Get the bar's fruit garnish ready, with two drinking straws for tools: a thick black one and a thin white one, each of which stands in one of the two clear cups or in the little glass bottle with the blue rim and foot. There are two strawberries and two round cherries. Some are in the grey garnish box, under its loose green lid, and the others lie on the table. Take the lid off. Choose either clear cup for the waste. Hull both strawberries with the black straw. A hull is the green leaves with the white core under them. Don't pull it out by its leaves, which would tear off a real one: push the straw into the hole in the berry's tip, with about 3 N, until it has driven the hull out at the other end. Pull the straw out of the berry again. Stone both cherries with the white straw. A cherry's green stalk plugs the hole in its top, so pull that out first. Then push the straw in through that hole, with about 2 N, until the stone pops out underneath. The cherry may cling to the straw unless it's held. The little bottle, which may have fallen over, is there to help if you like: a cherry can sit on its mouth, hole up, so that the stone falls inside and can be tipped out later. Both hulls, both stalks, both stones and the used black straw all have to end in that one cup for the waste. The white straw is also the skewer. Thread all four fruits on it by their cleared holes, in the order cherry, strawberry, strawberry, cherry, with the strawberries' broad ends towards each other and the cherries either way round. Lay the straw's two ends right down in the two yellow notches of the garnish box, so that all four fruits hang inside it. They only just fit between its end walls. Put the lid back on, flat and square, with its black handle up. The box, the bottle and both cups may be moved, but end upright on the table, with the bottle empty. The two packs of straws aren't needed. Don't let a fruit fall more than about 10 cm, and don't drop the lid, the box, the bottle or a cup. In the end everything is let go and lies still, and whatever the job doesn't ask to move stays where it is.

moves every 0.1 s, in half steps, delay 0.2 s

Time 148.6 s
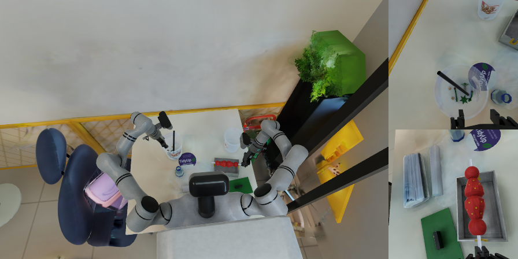C559 R570801369468590472507532594005e609716342 L455763388517597518546509412051e414704334

R504508501
R504512501
R504514498
R506516499
R506512499
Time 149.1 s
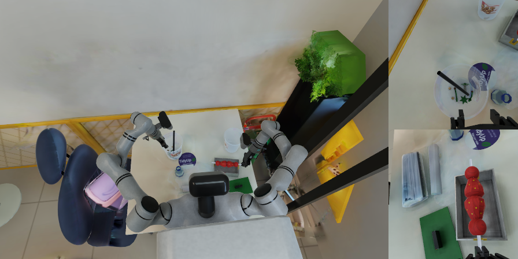C559 R570803369468590472507532594005e609716342 L455763388517597518546509412051e414704334

R501510498
R500514500
R501514498
R501514498
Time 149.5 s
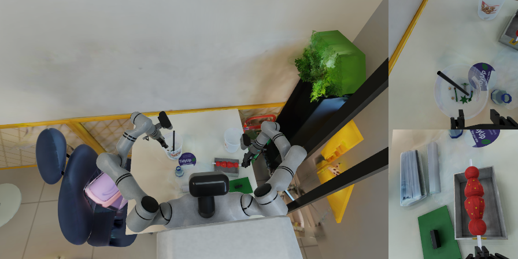C559 R571805369468590472507532594005e608718342 L455763388517597518546509412051e414704334

R500516500
R501514498
R498514499
R500514500
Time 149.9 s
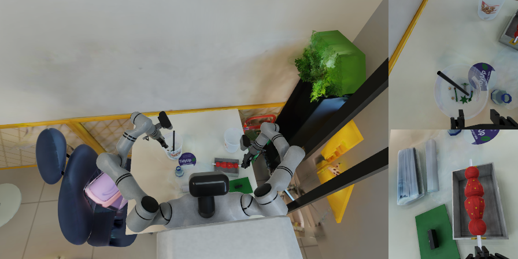C559 R571808369468590472507532594005e607719343 L455763388517597518546509412051e414704334

R501514498
R501514498
R501514498
R501514498
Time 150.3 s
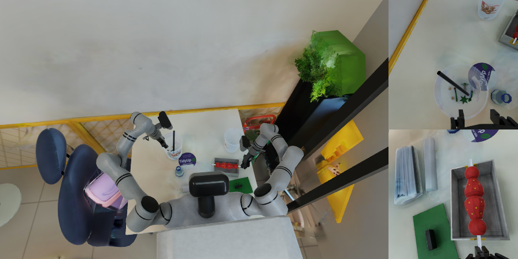C559 R571810369468590472507532594005e606721343 L455763388517597518546509412051e414704334

R500514500
R500516500
R500514500
R498510499
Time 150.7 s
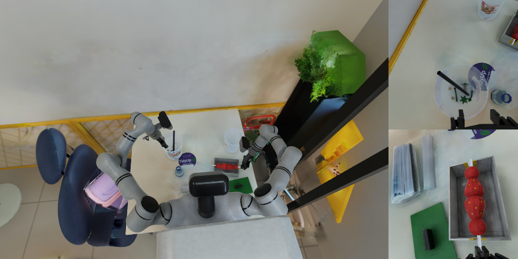C559 R571813369468590472508532594005e605722343 L455763388517597518546509412051e414704334

R500510500
R500506500
hold
hold
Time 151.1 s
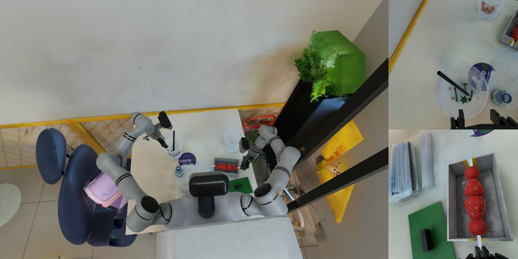C559 R571815369468590472507532594005e604723343 L455763388517597518546509412051e414704334

hold
R500500500500500500520
R500500500500498500520
R500500500500498500515
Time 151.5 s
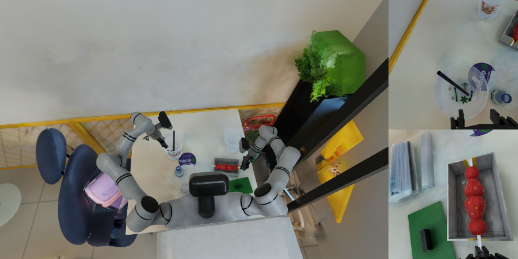C559 R571815369468590472508532594008e604723343 L455763388517597518546509412051e414704334

hold
hold
hold
hold
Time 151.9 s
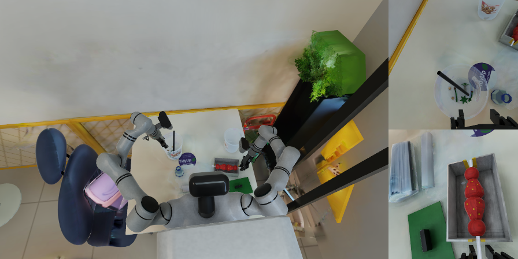C559 R571815369468590472507532594023e604723343 L455763388517597518546509412051e414704334

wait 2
R500482500
R500462500
R498448499506496487500
R499446494511492476500
R495454471515482469512
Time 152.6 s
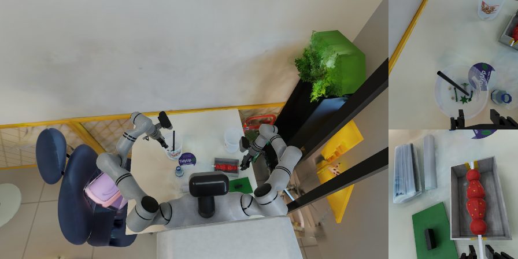C559 R571809368472592472509532594023e607719343 L455763388517597518546509412051e414704334

R493462452518478464512
R484474430521472471508
R481482419521470475500
R484504411523468484500
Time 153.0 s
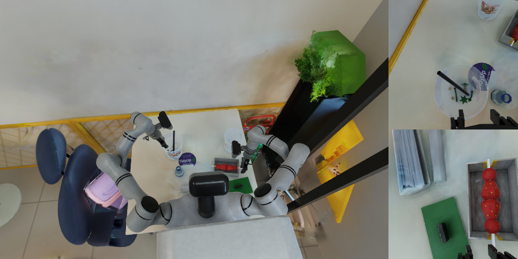C559 R568801358498598481503519598035e610712342 L455763388517597518546509412051e414704334

R482524414526464493500
R485540438519470500500e501552484
R486546470514478504500e504556476
R494528487507492504500
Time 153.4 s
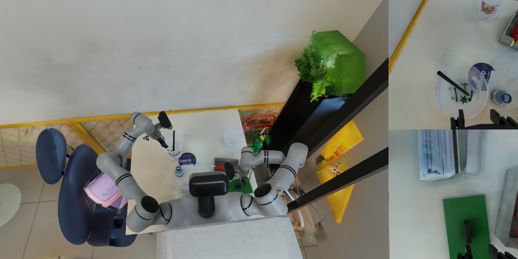C559 R566806342508600498482503598035e611714341 L455763388517597518546509412051e414704334

R490506489
R495498497
R497498498
R497498498
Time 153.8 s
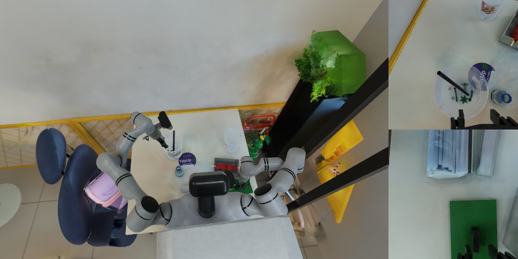C559 R565810341507600502479500598035e611719339 L455763388517597518546509412051e414704334

R497498498
R497498498
R497498498
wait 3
R500516500
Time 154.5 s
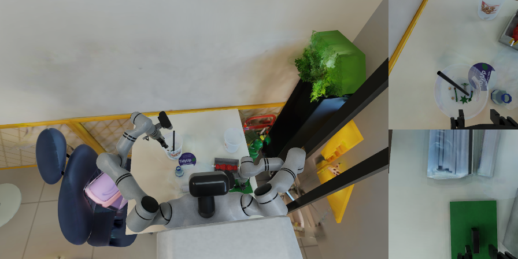C559 R565809341506600502479500598035e611720339 L455763388517597518546509412051e414704334

R499530502
R500526500
R500520500
R503522499
R502522501
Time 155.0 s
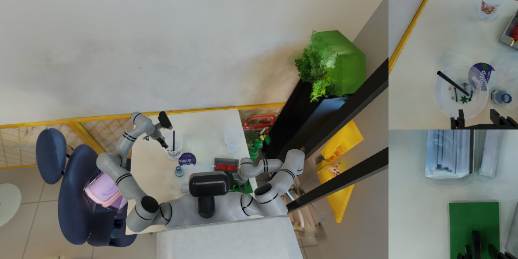C559 R565814341506600502478499598035e611722338 L455763388517597518546509412051e414704334

R502520501
R502516501
R503514499
R502516501
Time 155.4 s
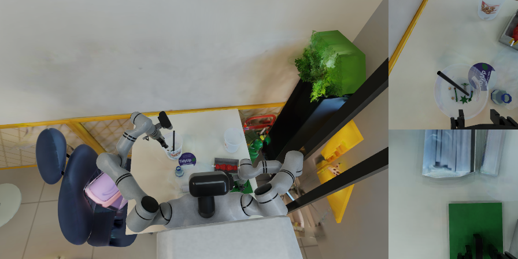C559 R565817341506600502478499598035e611724337 L455763388517597518546509412051e414704334

R503516499
R503510499
R503506499
R502504501499500497464
